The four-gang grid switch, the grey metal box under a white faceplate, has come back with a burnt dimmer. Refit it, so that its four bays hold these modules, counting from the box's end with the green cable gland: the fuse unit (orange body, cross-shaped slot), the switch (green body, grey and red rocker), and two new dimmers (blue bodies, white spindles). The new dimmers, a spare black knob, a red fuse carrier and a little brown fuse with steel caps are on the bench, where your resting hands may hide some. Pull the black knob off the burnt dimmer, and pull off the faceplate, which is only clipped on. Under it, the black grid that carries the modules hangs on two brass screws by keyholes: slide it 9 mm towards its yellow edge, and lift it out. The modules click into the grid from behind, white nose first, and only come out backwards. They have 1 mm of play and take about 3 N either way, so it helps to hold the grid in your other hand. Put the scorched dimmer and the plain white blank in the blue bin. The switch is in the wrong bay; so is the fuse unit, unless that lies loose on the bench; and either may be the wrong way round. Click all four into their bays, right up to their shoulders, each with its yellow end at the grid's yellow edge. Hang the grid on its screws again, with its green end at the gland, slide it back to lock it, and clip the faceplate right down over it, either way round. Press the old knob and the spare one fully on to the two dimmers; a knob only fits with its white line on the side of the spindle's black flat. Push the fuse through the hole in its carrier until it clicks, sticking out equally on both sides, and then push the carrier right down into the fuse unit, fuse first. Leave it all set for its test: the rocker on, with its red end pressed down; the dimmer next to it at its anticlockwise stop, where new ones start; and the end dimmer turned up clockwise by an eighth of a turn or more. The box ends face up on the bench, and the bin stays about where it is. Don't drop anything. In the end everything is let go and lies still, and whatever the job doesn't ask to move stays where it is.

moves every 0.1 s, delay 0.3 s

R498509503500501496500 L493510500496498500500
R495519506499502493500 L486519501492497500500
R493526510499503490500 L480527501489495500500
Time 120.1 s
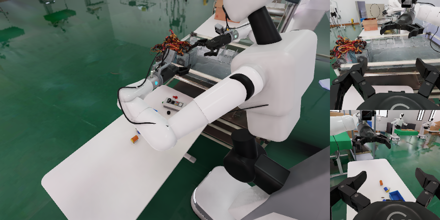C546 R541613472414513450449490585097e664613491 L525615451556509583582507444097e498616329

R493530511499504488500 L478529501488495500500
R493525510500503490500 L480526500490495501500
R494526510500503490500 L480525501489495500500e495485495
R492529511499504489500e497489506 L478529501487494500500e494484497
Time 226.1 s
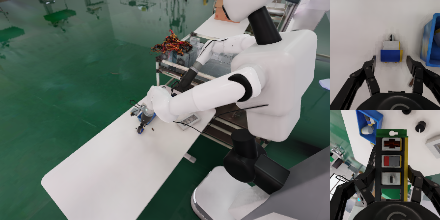C546 R514704471444569455583547470064e616611494 L455743433468594515545501589064e502626370

L500509499
L501509499
L503507500
L503504500500500500468
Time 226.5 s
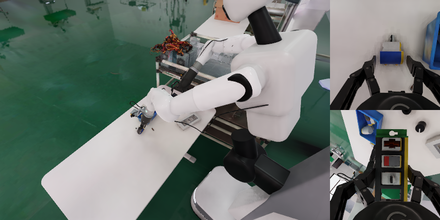C546 R514704471444569455583547470064e616611494 L455747434468594515545501589064e503627372

L502502500500500500468
L502502499499500500478
L502501499499500500485
L502501499500501500485
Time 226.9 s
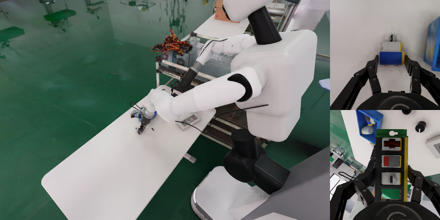C546 R514704471444569455583547470064e616611494 L455748434468594515545501589048e504627372

L501502499500501500485
L499501497
L500501497
L500501497
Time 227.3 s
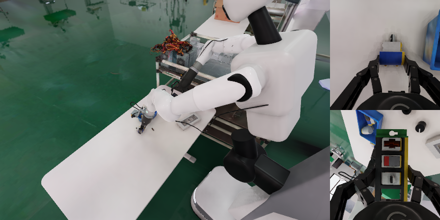C546 R514704471444569455583547470064e616611494 L455748434468594516545501589048e504627372

L500501497
L500501497
L500501497
L500501498
L500501498
hold
L501492499
L501483499
R499500500 L498477504500502500490
R498499499500501500490 L496476508501504501490
R496499497498503501490e507503501 L498478508500509500490
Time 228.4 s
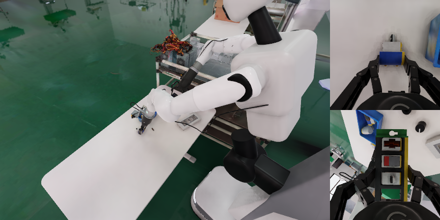C546 R514704471444569455583547470064e616611494 L456747432469594514545502589048e503627371

R495500497497504501490 L500480507499514500490
R495502497497505501490 L499478508499517500490
R492500496497505501490 L500478507499518500490
R492500496496505501490 L499475508500518500490
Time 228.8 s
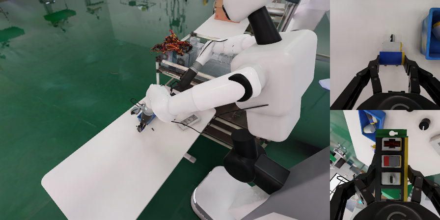C546 R512704470442568455581547466064e617612494 L456739432471594516556504582048e499622368

R492499496496505502490 L501475508499518500490
R492499495496504502490 L500475508500518501490
R492499496496504501490 L501475509500518501490
R490499496496505501490 L501474507500518501490
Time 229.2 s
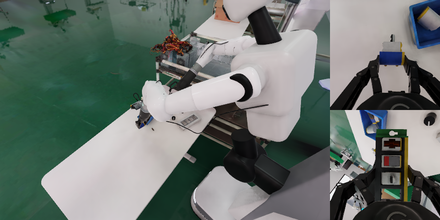C546 R508703468437564456578547458064e619614493 L457731432476595519577507563048e495616364

R490499493496505502490 L502473509501518501490
R492499494495504502490 L501474508501518501490
R493500496495504501490 L501474508501518501490
R491499495496505501490 L502474510501518501490
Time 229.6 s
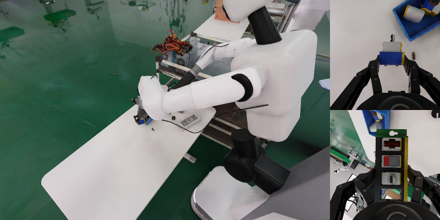C546 R505703467434561457574546451064e619616492 L459723433480595523590508542048e492611361

R490498492496504502490 L502474509501518502490
R492499495496504502490 L502474509502517502490
R491500496495505501490 L503474509502518502490
R491499494495504501490 L503474510502518502490
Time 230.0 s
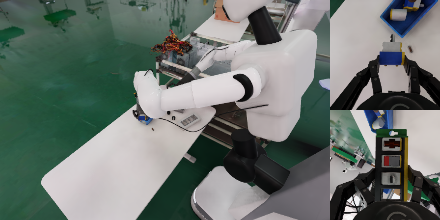C546 R501702464429556457570544444064e620620491 L460713434487595527599511511048e489605358

R490498493495504502490 L503475511503518502490
R491499495495504502490 L503476510503518502490
R491499494495504501490 L503476510503517502490
R491499493495504501490 L504476511503517502490
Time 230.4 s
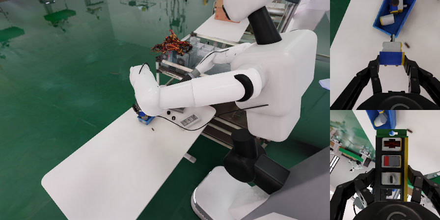C546 R497702463425552458565542436064e621623489 L463705435492595531598513483048e488600356

R490498493496503502490 L504477510503517503490
R491499493495503502490 L505479511504518503490
R490499494495504502490 L506480511504518503490
R491499493495504502490 L506481511504517503490
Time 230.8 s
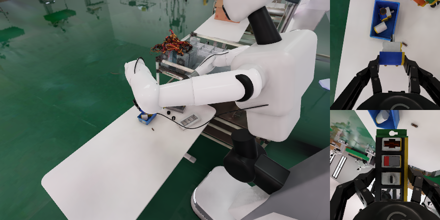C546 R494701461422548459560539430064e621626486 L465697437498594534589517458048e487597356

R491498493495503502490 L506481512505517503490
R491498493495503502490 L506482512505517503490
R491499492494503501490 L507484512505517504490
R492499492494503501490 L508486513505517504490
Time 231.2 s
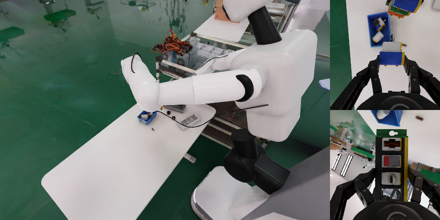C546 R490701459419544461556536425064e620629483 L468692439503593536575522438048e486595356

R492498494495503502490 L508487513505516503490
R495499495497502501490 L508490514504508502490
R499500496 L509493515502502501490
R500500497 L508496512
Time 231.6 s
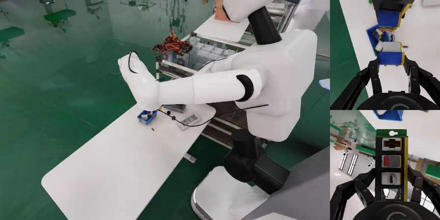C546 R486700458416539462551532420064e618632480 L471688440509592539555528422048e486594356

R501502498 L506497510
R501502499 L505496511
R501501499 L505497510
R501500497 L506497511
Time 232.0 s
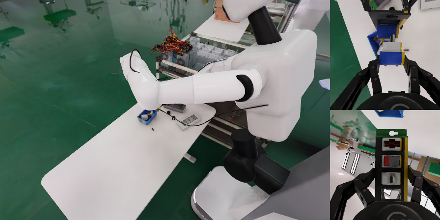C546 R485700457416538462550530419064e618633479 L475687443510591540552530420048e486594357

R500499498 L505497510
R501501501 L502497508e499495500
L500497506e499495499
L499495507
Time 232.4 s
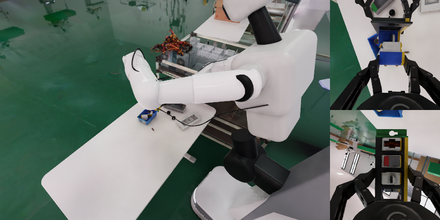C546 R485700456416538462550530419064e618633479 L477687445510591540552530420048e486594357

L498494507
L498495506
L499496505
L500498503
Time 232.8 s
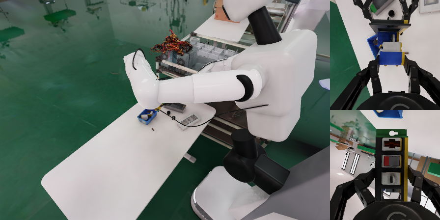C546 R486700456416538462550530419064e618633479 L478688445510591540551530420048e486593357

L500498502
hold
hold
hold
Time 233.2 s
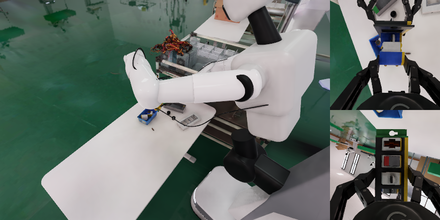C546 R486700456416538462550530419064e618633479 L478687446509591541551531420048e486593357

hold
L503501502
L505501503501501499490
L504501502
L504502502
L505501503
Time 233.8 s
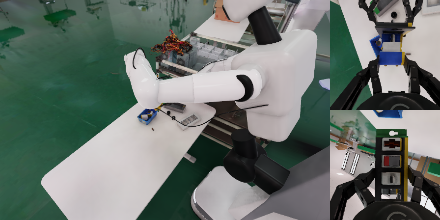C546 R486700456416538462550530419064e618633479 L478686447510591541551531420048e486593357

L505502502
L505502502
L506503502
L505502502
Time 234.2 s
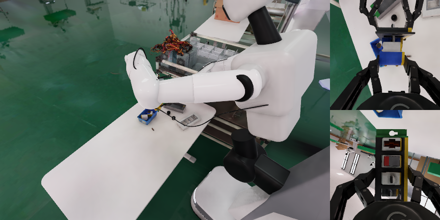C546 R486700456416538462550530419064e618633479 L480686448511590542551531420048e486593357

L504503501
L505503502
L504503502
L504502502
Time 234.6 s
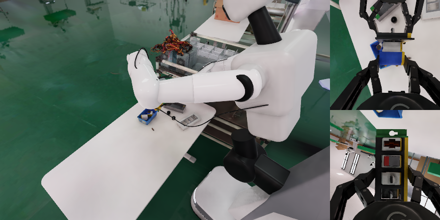C546 R486700456416538462550530419064e618633479 L482686449511590542551531420048e486593358

L507502503
L506502503
L505501503
L506501504
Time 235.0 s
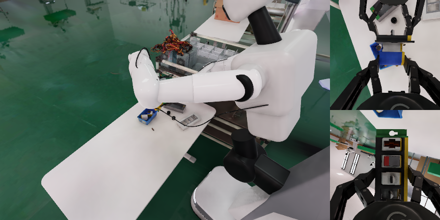C546 R486700456416538462550530419064e618633479 L483687450510590542551531420048e486593358

L505501504
L506501504
L507501504
L506501503
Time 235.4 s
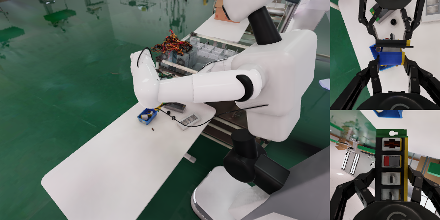C546 R486700456416538462550530419064e618633479 L485687451510590542551531420048e486594359

L503501502
L502501502
L502501501
L502501501
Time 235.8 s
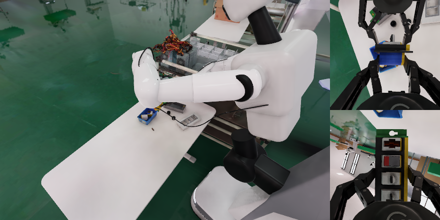C546 R486700456416538462550530419064e618633479 L486687452510590542551531420048e486594360

L502501501
L501501501
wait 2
L501500501500500499514
L501500501500500500513
L501500500500500500510
L497501497
L496501497
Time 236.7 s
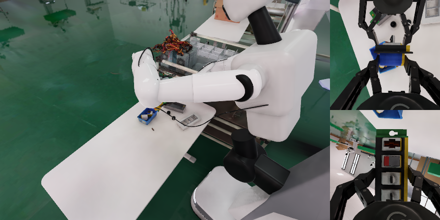C546 R486700457416538462550530419064e618633479 L487687453511590542551531420053e486594360

L498501498
hold
hold
hold
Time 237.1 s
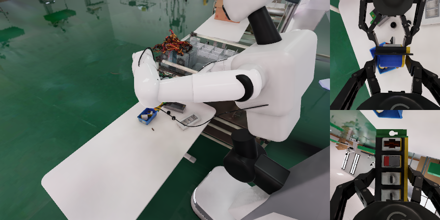C546 R486700456416538462550530419064e618633479 L487687453511590542551531420059e486594360

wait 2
L494494494
L488487488
R501501501502499500490 L485484488
R502502503503499500490 L487485490
R505505509510498501490 L492490494
R509509516516497501490 L496494499
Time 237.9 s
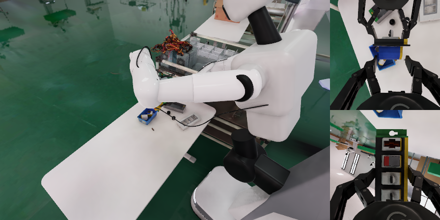C546 R486700456416538462550530419064e619633480 L484685449511590541550531419059e486593358

R512511520518496500490 L500497501
R513511521519496500490 L499496501
R511509521519496500490 L499496501
R512511521519495499490 L499496501
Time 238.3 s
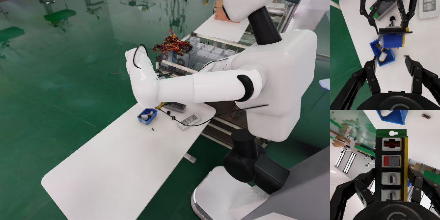C546 R489703460417544465554545429064e622631482 L482682446511590541551531420059e486591356

R511510522519494499490 L499496500e499493497
R511509522519494499490 L499495501e499492497
R511509521519494499490 L498496501
R511508522519494499490 L499496501
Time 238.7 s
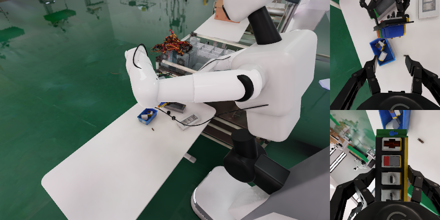C546 R493707466420553470560561449064e625627487 L481681446511590541551531419059e486590356

R511508523518494499490 L499497501
R510507523518493499490 L499497501
R510508522518492498490 L500497500
R509507522518492498490 L500496500
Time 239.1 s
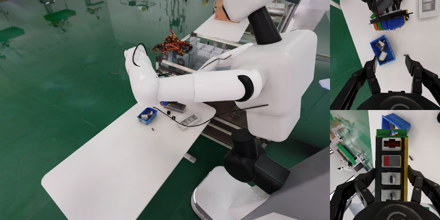C546 R498710472424561477565571472064e626621491 L481680446511590542551531420059e485589355

R509506522518492498490 L500496501
R509506522518491498490 L500496501
R509505522518491498490 L500496501
R508505521517491498490e485473508 L500496501
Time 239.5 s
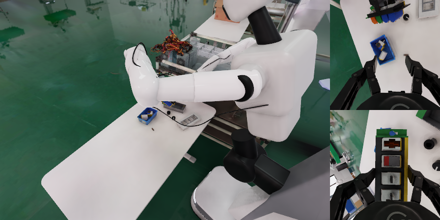C546 R502714478428568483569572495064e625615494 L481680445511590541551531420059e485588355

R506504518518489498490 L500496501
R505503519517489497490 L500496501
R505504517517488497490 L500496501e499493497
R507505517516489497490e507510498 L501496501e499493497
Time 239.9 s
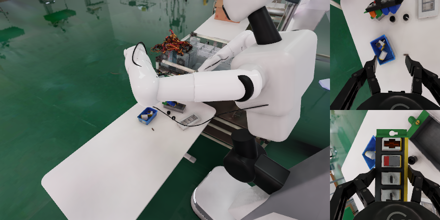C546 R508718486434574490572566520064e621607497 L481679445511590541551531420059e485588355

R509507516516488496490e509513498 L500496502
R511508519515489495490 L500497502
R511508520515490494490 L500497501
R508506519515489495490 L500496501
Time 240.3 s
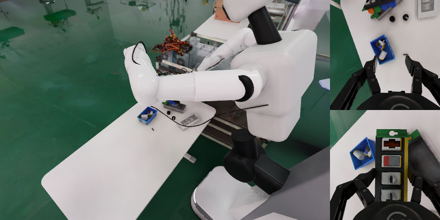C546 R511721492439579497569555547064e618604498 L481679445511590541551531420059e485586354

R507506516514487495490e495501498 L500496501
R508507516514488494490e494501498 L500497500
R508507517512490494490 L501498500
R507506516512488494490 L500497500
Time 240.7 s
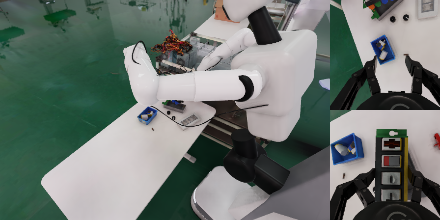C546 R516725499446584505564537568064e617604497 L481678445511590542551531420059e485586354

R503502513508493496490 L500497500
R503502510507494497490 L500498500
R503503510507493497490e496501498 L500498500
R504503511507493496490 L500498501
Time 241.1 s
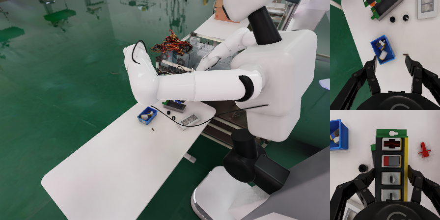C546 R520728504453587511555519582064e614603497 L481677445511590542551531420059e485585354

R502502509505495497490 L500498501
R501501508504496498490 L500498501e500494498
R502501509505496498490 L500498500e500494498
R502501509505495498490 L499498500
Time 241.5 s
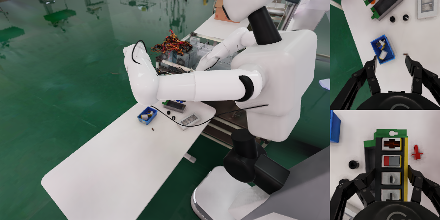C546 R522730507456589515547509588064e612603496 L481677444511590542551531420059e485585354

R501502508505495497490
R500500507503497499490e500504498
R498499503e503505500
R499499504
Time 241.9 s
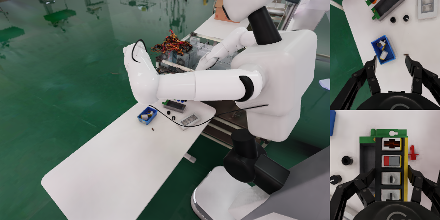C546 R524731510459590517542502591064e610602495 L481676445511590542551531420059e485584353

R500499504
R499499504
R499499504
R498499503
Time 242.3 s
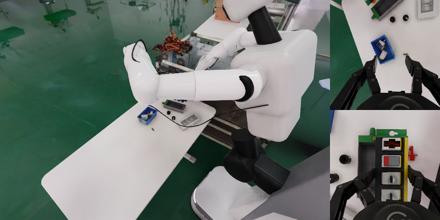C546 R524731510459590517540500592064e610603495 L481676444511590542551531420059e485584353

R499499501
hold
hold
hold
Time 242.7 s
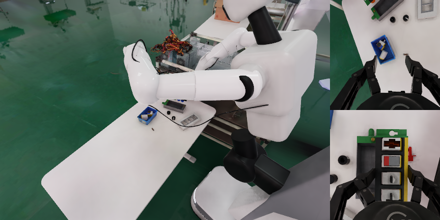C546 R524731511459589518540500592064e610603495 L481676444511590542551531420059e485584353

hold
R495502491
R491504481
R488505472500499499490
R489505474
R493502484
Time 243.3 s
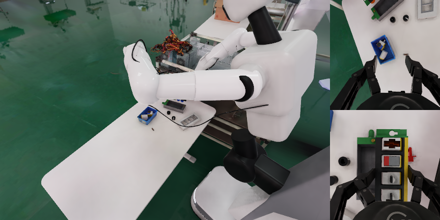C546 R523731508459589519541500591064e609604494 L481676445511590542551531420059e485584353

R496505490e499512495
R497509493e500515493
R500513493
R501512497
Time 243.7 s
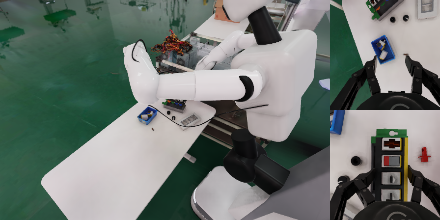C546 R519732501459589518540499592064e606607492 L481676445511590542551531420059e485584353

R499509499
R499505499
R499505498
R500507499
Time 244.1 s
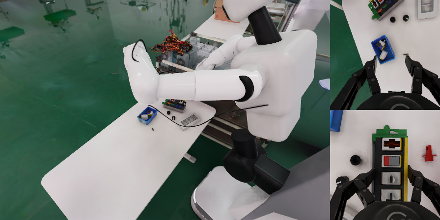C546 R519737500460590518540499591064e606611490 L481676445511590542551531420059e485584353

R501509498e502511495
R501509498e502511495
R501505499
hold
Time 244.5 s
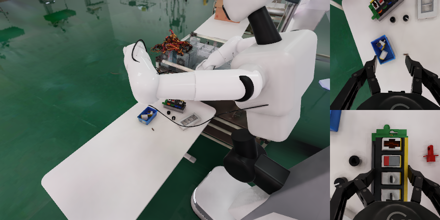C546 R519739500459589518540499592064e605613489 L481676445511590542551531420059e485584353

R498500498
R498500498
hold
hold
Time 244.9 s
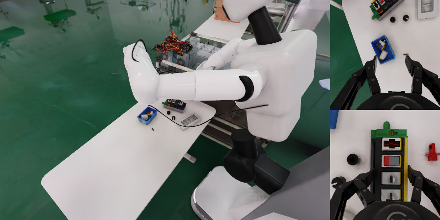C546 R519741500460590518540499592064e606615488 L481676445511590542551531420059e485584353

hold
R500502500
R501504501
R501505500
R500505499
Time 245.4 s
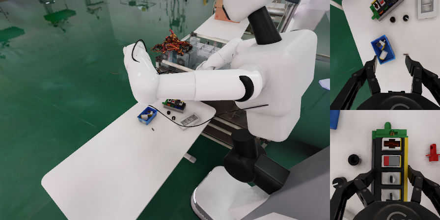C546 R519741500460590518540499592064e606615488 L481676445511590542551531420059e485584353

R500504499
R501504499
R502504499
R502503499
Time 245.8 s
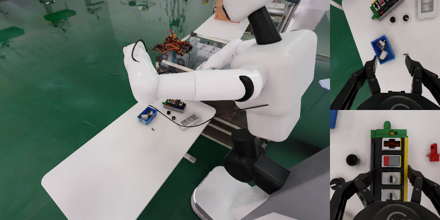C546 R519742500459590518540499592064e606616487 L481676445511590542551531420059e485584353

hold
Re502505498
Re502505498
R502501500
